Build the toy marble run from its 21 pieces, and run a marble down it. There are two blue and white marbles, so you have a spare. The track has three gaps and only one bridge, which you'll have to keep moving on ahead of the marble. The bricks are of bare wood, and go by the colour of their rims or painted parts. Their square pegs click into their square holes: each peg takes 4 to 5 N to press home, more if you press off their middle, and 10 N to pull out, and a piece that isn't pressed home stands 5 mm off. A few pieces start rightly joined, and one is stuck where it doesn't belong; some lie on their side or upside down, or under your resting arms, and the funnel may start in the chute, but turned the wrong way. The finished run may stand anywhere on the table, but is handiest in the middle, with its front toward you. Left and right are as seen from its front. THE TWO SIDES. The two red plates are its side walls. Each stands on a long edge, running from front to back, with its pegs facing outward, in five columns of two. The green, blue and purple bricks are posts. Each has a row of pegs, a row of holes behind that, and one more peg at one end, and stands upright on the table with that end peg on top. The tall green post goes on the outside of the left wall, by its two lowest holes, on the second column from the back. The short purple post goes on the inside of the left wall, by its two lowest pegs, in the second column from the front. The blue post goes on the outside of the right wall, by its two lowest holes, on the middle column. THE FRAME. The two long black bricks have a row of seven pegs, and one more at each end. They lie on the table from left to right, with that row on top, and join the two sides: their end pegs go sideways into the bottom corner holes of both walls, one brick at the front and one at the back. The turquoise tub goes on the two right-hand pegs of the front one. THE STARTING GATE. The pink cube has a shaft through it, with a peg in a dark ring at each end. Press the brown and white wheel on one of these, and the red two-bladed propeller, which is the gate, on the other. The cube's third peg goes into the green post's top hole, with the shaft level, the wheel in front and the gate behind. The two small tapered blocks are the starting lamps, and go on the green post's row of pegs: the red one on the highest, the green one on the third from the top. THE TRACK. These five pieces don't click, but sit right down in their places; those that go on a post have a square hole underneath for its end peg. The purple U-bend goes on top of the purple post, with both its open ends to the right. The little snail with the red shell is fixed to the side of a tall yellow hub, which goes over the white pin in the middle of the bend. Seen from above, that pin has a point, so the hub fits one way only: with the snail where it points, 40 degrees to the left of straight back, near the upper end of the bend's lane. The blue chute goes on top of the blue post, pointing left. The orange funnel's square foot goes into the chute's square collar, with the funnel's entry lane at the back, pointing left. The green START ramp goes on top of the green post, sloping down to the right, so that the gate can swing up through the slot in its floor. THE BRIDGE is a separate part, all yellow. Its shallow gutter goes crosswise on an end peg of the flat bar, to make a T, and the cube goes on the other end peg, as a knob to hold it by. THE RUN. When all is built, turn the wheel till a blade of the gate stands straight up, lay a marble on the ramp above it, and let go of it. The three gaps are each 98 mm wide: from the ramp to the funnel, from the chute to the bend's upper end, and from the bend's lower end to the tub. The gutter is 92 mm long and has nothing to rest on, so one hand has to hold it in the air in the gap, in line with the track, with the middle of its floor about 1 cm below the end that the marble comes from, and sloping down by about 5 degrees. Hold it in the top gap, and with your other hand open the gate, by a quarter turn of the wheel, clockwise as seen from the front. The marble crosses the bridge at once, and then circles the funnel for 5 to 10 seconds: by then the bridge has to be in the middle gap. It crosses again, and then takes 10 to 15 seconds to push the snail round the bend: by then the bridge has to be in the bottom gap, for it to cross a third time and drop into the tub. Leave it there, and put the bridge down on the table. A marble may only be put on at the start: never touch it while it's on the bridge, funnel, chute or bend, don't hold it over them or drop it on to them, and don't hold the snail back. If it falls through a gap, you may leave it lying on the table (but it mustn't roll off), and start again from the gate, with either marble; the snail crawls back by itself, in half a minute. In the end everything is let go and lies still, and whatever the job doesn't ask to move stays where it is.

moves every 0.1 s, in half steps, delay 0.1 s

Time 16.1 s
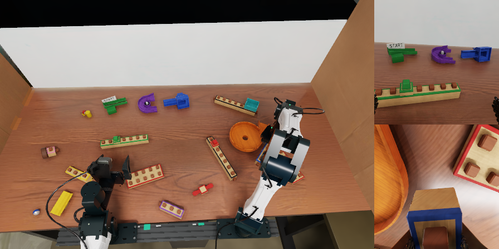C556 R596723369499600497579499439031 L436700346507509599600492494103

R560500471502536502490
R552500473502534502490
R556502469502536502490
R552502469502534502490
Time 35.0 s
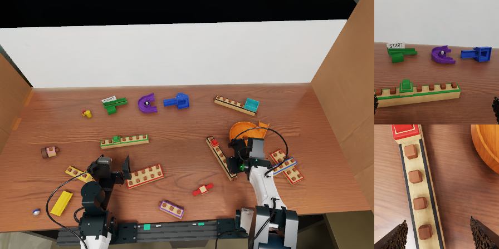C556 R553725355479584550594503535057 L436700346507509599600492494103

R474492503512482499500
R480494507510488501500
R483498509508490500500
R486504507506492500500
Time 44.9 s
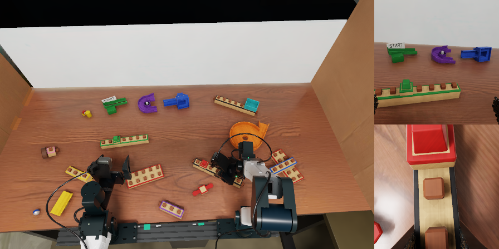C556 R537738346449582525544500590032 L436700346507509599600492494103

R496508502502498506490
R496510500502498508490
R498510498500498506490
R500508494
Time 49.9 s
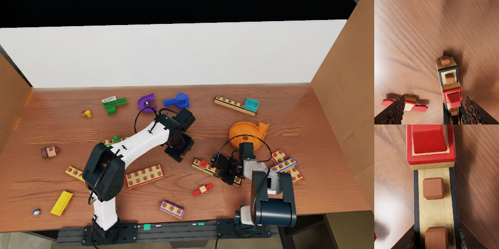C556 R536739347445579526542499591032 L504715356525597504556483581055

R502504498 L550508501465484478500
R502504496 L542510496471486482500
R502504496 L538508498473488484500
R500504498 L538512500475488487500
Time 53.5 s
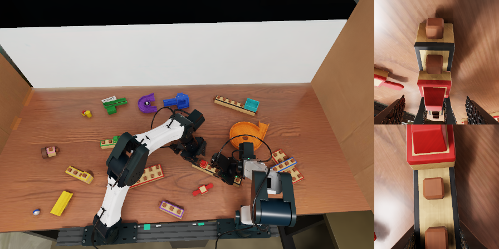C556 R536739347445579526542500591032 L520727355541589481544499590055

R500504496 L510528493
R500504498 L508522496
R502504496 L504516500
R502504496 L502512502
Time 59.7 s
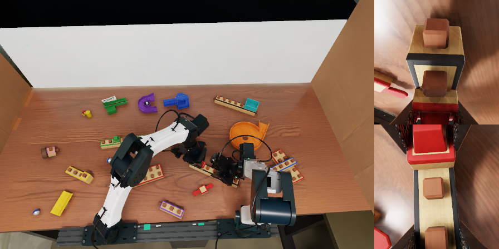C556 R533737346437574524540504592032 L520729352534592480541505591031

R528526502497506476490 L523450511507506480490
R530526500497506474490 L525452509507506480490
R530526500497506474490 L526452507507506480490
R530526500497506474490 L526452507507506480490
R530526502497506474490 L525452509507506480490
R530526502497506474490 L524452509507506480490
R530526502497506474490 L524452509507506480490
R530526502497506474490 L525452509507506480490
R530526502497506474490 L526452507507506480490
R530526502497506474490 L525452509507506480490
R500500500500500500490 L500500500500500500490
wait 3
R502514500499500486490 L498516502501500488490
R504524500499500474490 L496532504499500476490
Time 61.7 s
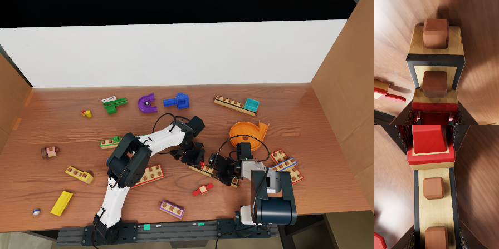C556 R533739346442578523540502592032 L520732353541589480541501591031

R576626392440518436490 L523440519505500474490
R592652367426522426490 L531420526510500467490
R592650367428520426490 L534412530506500462490
R500500500500500500490 L500500500500500500490
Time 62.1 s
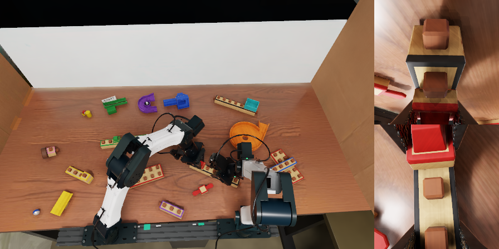C556 R533738346441577524540503591032 L520731353542589481541500591031

R500500500500500500490 L500500500500500500490
R499498488 L498512498
R501500490 L496522500
R500498494 L496522500498498506490
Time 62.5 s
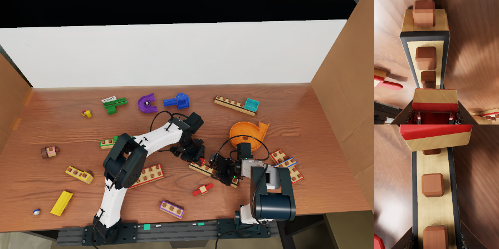C556 R533740346441578522541505591032 L521727354545587483541496591031

R500498496 L496522500498498506490
R500500496 L496522500498498506490
L498516502498498504490
L500506502500498500490
L502500502
hold
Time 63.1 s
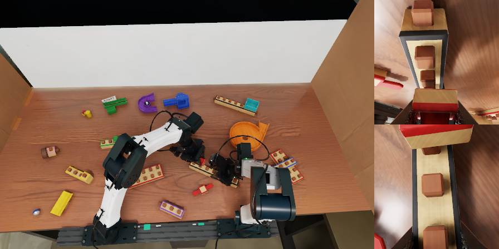C556 R533740346441578522541505591032 L521726354546587483542496591031

L500510500
L498518500
L498518498
L498518498
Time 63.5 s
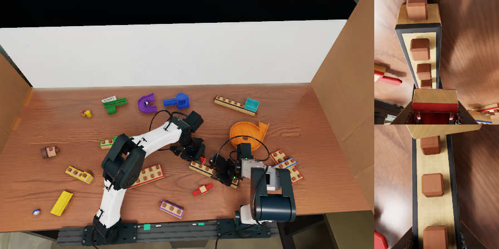C556 R533740345441578522541506591032 L521725355546587484541494591031

L498518498
L498518498
L498518498
L498518498
L498518498
L498518498
L498518498
L498518498
L498518498
L498518498
L498518498
R500500500 L498518498
L498514498
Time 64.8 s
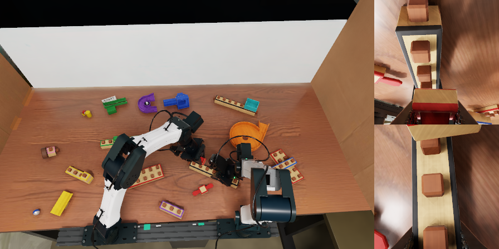C556 R534740345441578522541505591032 L521725355546587484541495591031

L498510498
L498510498
L498508498
L498508498
L498508498
L498508498
L498508498
L498508498
L498506498
L498504498
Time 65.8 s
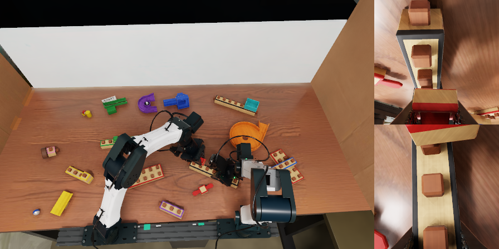C556 R534740345441578522541505591032 L521726354546587483541496591031

L498504498
L498504498
L498504498
L498504498
L498504498
L498504498
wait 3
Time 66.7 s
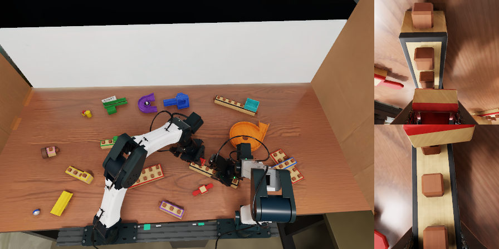C556 R533740345441578522541505591032 L520727354545588483541497591031

hold
L496492504
L490484505
L481476511
L475466517
L460452532506498496490
L449440549508496494490
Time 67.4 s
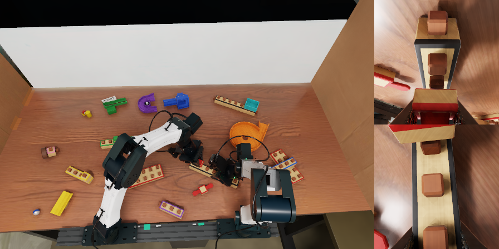C556 R533740345441578522541505591032 L518727353543588480540501591031

L439430557512494493490
L436422560515494491490
L437420554517494491490
L435420550517494491490
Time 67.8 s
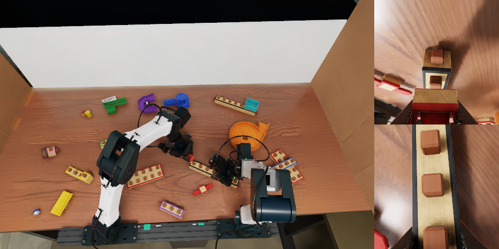C556 R533740345441578522541505591032 L506724359542589480535504594031

L431420546516494493490
L427420546516494493490
L450430537516498493490
L448432533516498493490
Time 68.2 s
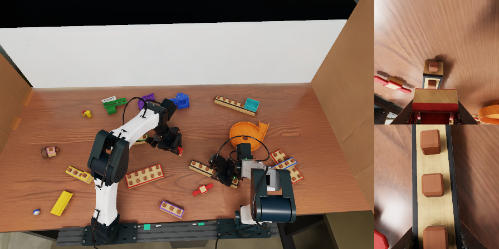C556 R533740345441578522541505591032 L495719364543589483529504596031

L438432529514496495490
L424426532516492495490
L444430531518496493490
L445430523518496495490
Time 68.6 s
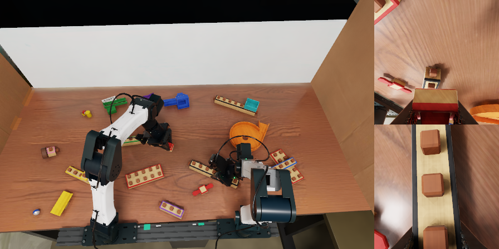C556 R533740345441578522541505591032 L485715367543589485524504597031

L437430516514496497490
L419428517514492497490
L441436521518496495490
L441438519518496497490
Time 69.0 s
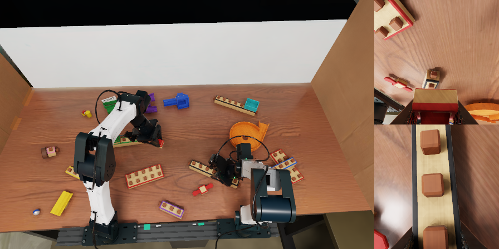C556 R533740345441578522541505591032 L474710368544589487519505598031

L433438512516496497490
L415436513514492499490
L437442514518494497490
L440456525518496499490
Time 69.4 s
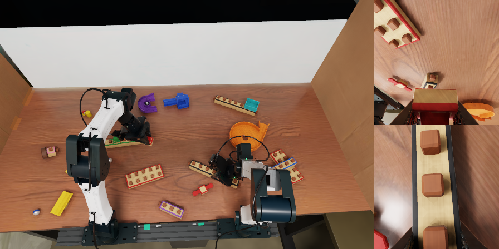C556 R533740345441578522541505591032 L464707368544589489513505599031

L434468528516494499490
L416476535514490499490
L436480526510494499490
L440494527508496500490
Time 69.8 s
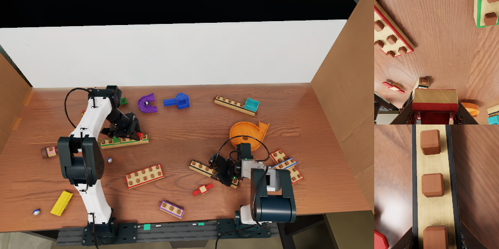C556 R533740345441578522541505591032 L453704372545589496507501600031

L438506529506496500490
L422514536506492500490
L438506529506494500490
L438504527508496500490
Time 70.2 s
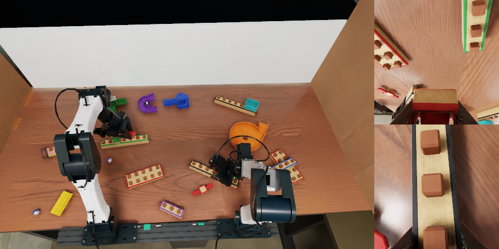C556 R533740345441578522541505591032 L444708375546589497501502600031

L432504528510496501490
L416512531510492501490
L435506522508494500490
L437506518508496500490
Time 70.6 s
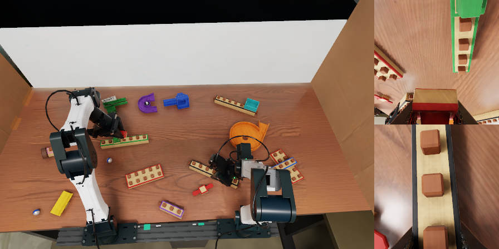C556 R533740345441578522541505591032 L433712378546589499496503600031

L431508522510496501490
L415514523510492501490
L433508518508494500490
L435508514510496501490
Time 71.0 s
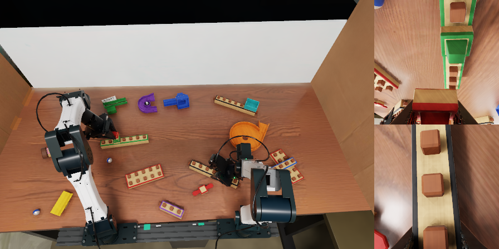C556 R533740345441578522541505591032 L423716379547588501491504599031

L433508514510496503490
L427512514510494503490
L431516512510494503490
L445514509508498502490
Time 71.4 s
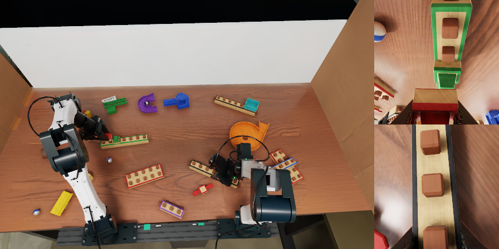C556 R533740345441578522541505591032 L414720380547588504486503599031

L455510507508500502490
L461508510508500502490
L467500510510500503490
L473500508508500502490
